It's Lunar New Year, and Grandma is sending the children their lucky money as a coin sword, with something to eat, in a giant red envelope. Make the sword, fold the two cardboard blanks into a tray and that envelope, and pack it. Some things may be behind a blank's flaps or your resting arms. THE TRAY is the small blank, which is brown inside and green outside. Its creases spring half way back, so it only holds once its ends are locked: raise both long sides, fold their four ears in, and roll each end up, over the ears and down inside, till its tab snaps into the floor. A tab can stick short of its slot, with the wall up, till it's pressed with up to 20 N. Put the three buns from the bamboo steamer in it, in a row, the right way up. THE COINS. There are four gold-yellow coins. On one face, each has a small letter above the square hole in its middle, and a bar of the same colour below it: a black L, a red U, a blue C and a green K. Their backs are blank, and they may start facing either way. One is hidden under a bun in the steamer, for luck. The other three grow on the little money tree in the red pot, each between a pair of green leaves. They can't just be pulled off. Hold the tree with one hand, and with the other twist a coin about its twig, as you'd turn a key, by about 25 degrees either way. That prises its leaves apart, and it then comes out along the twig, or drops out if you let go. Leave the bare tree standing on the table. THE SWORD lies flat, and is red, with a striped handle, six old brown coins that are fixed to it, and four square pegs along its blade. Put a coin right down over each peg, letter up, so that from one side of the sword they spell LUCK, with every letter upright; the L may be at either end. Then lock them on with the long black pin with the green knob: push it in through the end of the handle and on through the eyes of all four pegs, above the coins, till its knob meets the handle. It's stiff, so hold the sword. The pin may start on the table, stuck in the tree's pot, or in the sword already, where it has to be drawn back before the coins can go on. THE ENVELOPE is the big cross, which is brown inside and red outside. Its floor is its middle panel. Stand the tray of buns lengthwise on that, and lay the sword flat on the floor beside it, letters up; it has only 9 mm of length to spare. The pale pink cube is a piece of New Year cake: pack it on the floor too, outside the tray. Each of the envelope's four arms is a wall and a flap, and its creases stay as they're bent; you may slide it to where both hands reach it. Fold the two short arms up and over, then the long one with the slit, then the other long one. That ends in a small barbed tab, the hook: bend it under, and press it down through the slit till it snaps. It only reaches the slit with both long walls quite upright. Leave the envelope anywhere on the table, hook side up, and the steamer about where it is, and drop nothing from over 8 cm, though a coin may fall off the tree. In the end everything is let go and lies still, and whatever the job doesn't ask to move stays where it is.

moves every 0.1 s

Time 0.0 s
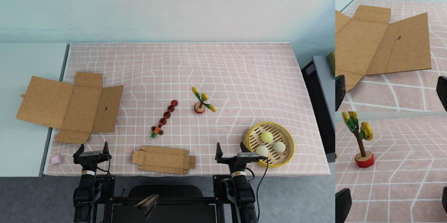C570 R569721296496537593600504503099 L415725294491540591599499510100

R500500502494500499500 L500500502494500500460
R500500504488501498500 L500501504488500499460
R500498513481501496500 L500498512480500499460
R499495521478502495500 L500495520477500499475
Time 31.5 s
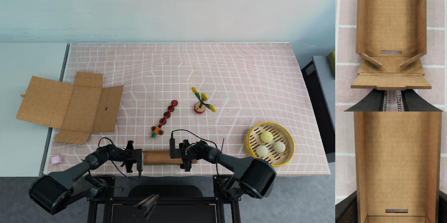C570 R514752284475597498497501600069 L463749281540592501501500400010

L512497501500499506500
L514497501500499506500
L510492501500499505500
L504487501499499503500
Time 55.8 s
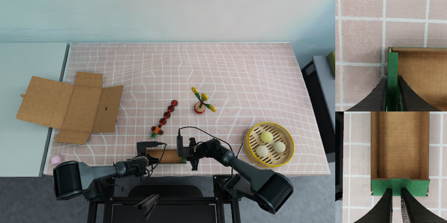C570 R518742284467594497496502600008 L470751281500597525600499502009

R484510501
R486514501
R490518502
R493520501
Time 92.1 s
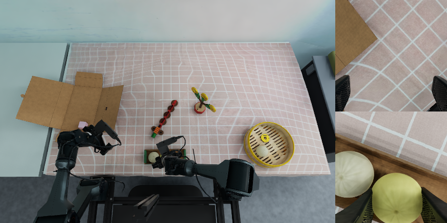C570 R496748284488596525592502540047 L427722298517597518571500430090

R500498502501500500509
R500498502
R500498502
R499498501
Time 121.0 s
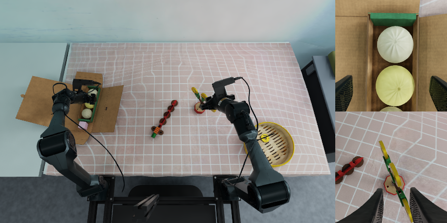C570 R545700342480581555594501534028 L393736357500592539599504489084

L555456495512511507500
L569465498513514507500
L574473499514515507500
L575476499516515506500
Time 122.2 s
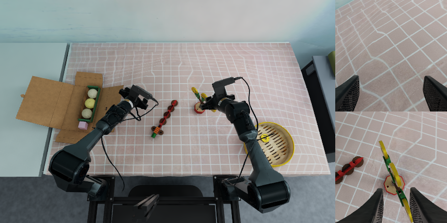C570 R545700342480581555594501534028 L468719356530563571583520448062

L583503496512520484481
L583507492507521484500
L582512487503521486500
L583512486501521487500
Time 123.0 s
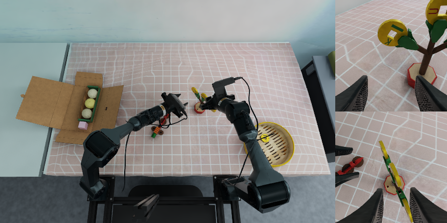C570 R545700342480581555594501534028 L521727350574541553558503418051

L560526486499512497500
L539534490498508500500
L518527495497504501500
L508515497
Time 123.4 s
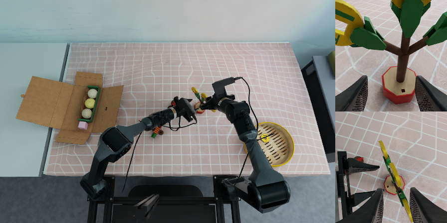C570 R545700342480581555594501534028 L532736348578542547551500414051

L505503497
L505499497
L505500497
L504500497
L504500497
L504501496
L504501496
L504501496
L504501497
L504500497
L504500497
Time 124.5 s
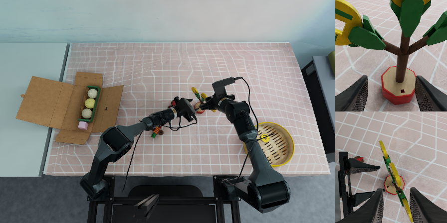C570 R545700342480581555594501534028 L533736348578542546551500414051

L503501497
L503501497
L503501497
L503501497
L503501497
L503501498
L503501498
L503501498
L503501498
L503501497
L502501497
L501501498
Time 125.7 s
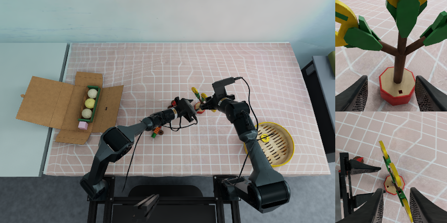C570 R545700342480581555594501534028 L534736347579542546550500414051

L501501499
hold
L506505500500500501500
L511509500500499500500
L515512501500498501500
L515514502500497501500
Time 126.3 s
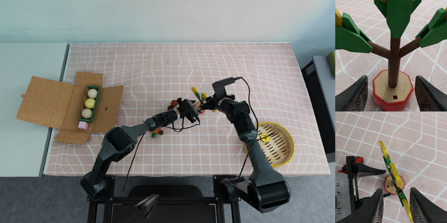C570 R545700342480581555594501534028 L538738347579541546550500414051

L509511502500497501500
L507509505
L506508507
L505506507
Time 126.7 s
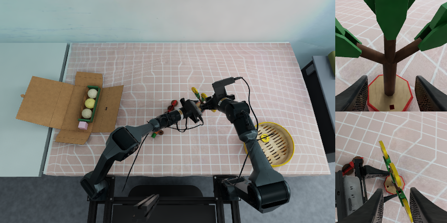C570 R545700342480581555594501534028 L541740348579540547551501414051

L504507505
L504507505
L505507505
L504507504
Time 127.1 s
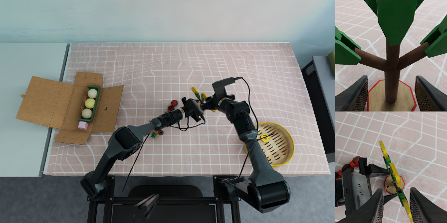C570 R545700342480581555594501534028 L543741350578540548552500415051

L502506502
L500505500
L499505500
L499504500
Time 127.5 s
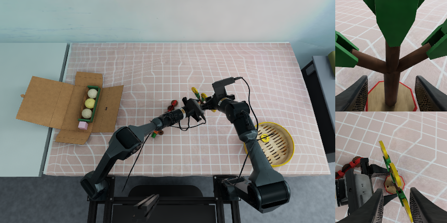C570 R545700342480581555594501534028 L544742350578540548552500415051

L499504500499500502460
L499504500499500502460
L498504500499499502465
L498504501500499502484
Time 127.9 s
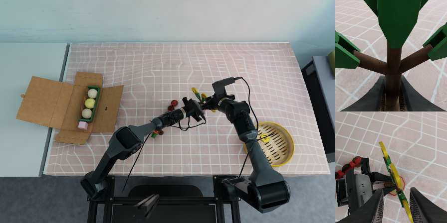C570 R545700342480581555594501534028 L544742350578540547552500414014

L498505500499499502488
L498505500499499502488
L498505500499499502488
L498505500
L498505500
L498504500
L498504500
L498504500499503502490
L498504500500508502490
L498503500500511502490
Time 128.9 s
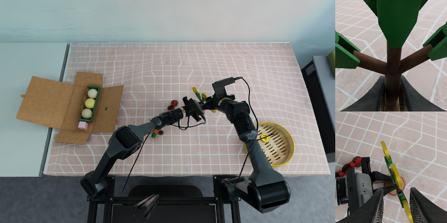C570 R545700342480581555594501534028 L544742350580541544548501412014

L498503499500513501490
L498503498500513501490
L498503498500514501490
L498502499500514501490
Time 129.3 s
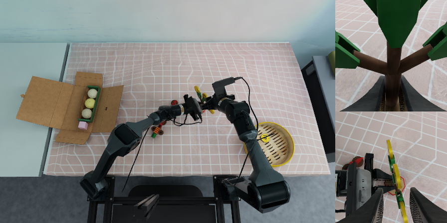C570 R545700342480581555594501534028 L545742350585541532535502406014

L498502498499514501490
L498503498499512500490
L498504498499510500490
L498504498500509500490
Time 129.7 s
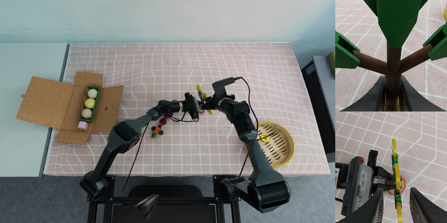C570 R545700342480581555594501534028 L545742349589541521523501403014

L498505498499509501490
L497505499499506501490
L497504499499504501490
L496505499
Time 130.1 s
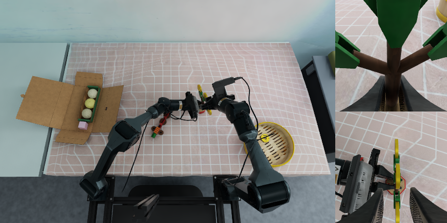C570 R545700342480581555594501534028 L545742349590541516517501402014

L496505500
L497505499
L497504499
L496504500
L496504500
L497504499
L497504499
L496505500
L496505500
L497504499
L497504499
L497504500
L496504500
L496504500
L496505500
L497505499
L497504499
L497504499
L496504500
L496505500
L496504500
L497504499
R499507504 L497505499
R499515508 L496504500
R499521511 L496504500
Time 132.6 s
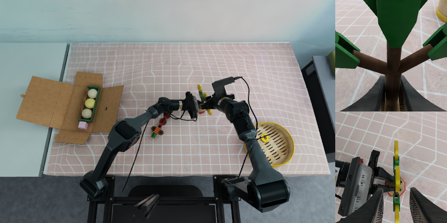C570 R545701344480581555594500534028 L545742349590541516517502401014

R498526512 L496504500
R498525512 L497505500
R497523511 L497505499
R497521511 L497504499
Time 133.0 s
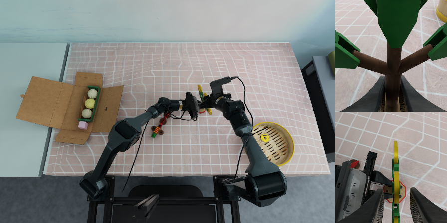C570 R544707348480581555594501533028 L545742349590541516517502401014

R496521511 L496504500
R497516507 L496505500
R498511502 L496504500
R498507499 L496505500
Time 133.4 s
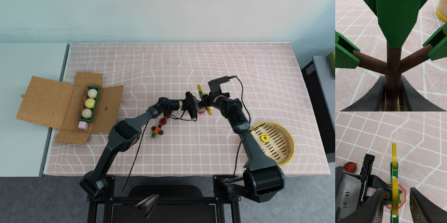C570 R544710350480581555594500533028 L545742349590541516517502401014

R498506499 L496504500
R498506499499499500472 L497504499
R498506499499499500472 L497504499
R499507499499499500487 L496505500
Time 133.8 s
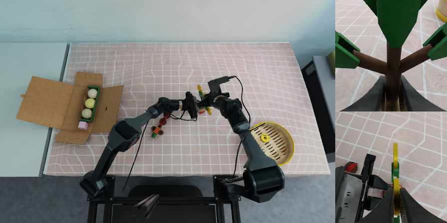C570 R543710350480581555594501534006 L545742349590541516517501401014

R500506499499500500495 L496504500
R500506499499500500495 L496504500
R500507499499500500495 L497505500
R500506499 L496505500
R500506499 L496504500
R500506499499511500495 L496504500
R500506499499521501495 L497505499
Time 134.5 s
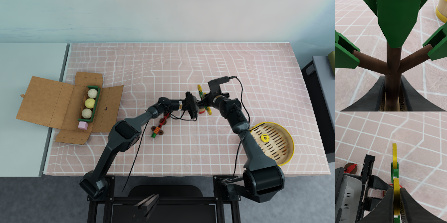C570 R543710350482581556596501528005 L545742349590541516517501401014

R500506499499530501495 L497505499
R501506499499533501495 L497504500
R502506499499534501495 L496504500
R503507499498535501495 L496504500
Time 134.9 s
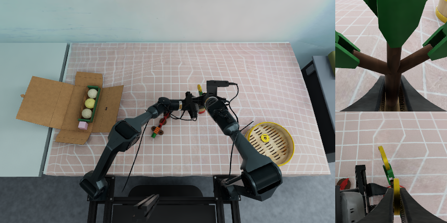C570 R543710350502580559600502495005 L545742349590541516517501401014

R503506499498524501495 L496505500
R504506499499513500495 L496505500
R504507499499505499495 L496504500
R503507499498503498495 L496504500
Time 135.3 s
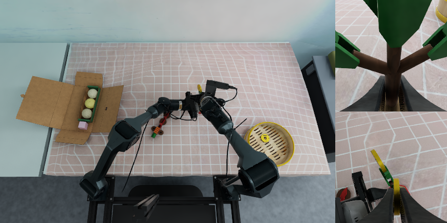C570 R543710350509580559598504480005 L545742349590541516517501401014

R503501499498502498495 L496505500
R503496499498501498495 L496504501
R504491498 L496504500
R504487498 L496505500
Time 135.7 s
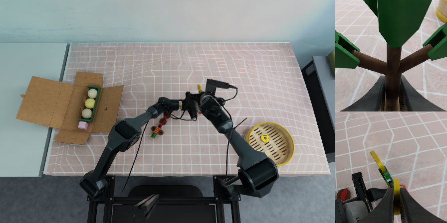C570 R543709350510581558598503479005 L545742349590541516517501401014

R503485498499496498495 L496505500
R502482499500491498495 L496504501
R502480499500487499495 L496504501
R502478499501485499495 L496504500
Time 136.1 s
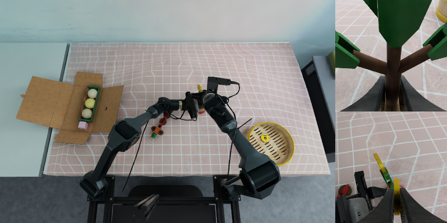C570 R543705350507582557599501486005 L545742349590541516517501401014

R501484498501490499495 L496505500
R500490499501494500495 L496505500
R499495499 L496504500
R500496500 L496504500
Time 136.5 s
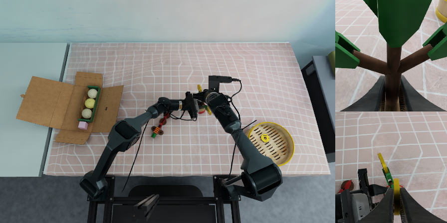C570 R543702349502582557600501495005 L545742349590541516517501401014

R500496500 L496504500
R501495500 L496504501
R500495500 L496504500
R500495500 L497504499
R500495500 L497504499
R500496500 L497504499
R500495500 L497504499
R500496500 L498504499
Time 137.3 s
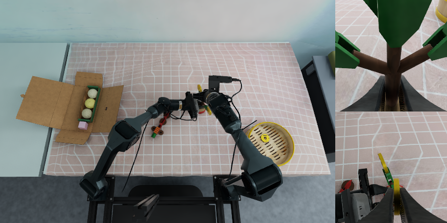C570 R543701349502582557600502495006 L545742349590541516517501401014

R500497500 L498504499
R500497500 L498504499
R500497500 L498504499
R500497500 L498504499
R500497500 L498504499
R500497500 L498504499
L498504499
L498504499
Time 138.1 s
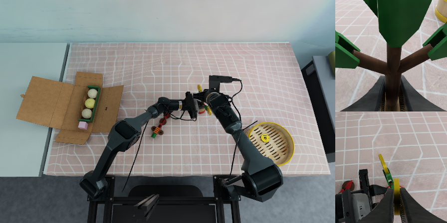C570 R543701349501582558600502495006 L545742349590541515516501401014

L498504499
L498504499
L499503500
L499503500
L499503500
R506497503503505508495 L499503500
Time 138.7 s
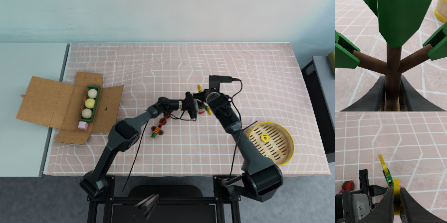C570 R543701349501581558600502495006 L545742349590541515516501401014

R513495506506510516495 L499503500
R519501504508518529495 L499503500
R521509501508523537495 L499503500
R519516498508526541495 L499503500
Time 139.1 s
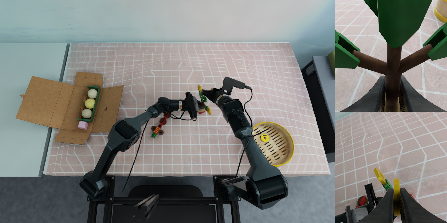C570 R549699351492575566594527481006 L545742349590541515516501401014

R516518496509528543495 L499503500
R515519495511530542495 L499503500
R515518495511533541495 L499502500
R518519495511536538495 L499502500
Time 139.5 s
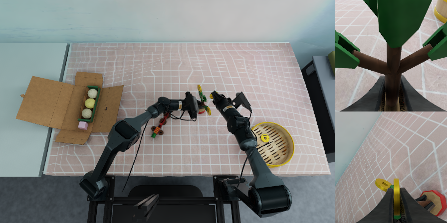C570 R555706348484558580556572459006 L545742349590541515516501401014

R520521494511537537495 L499503500
R523525491510541532495 L499502500
R525529489508543529495 L499502500
R537544483500540516495 L499503500
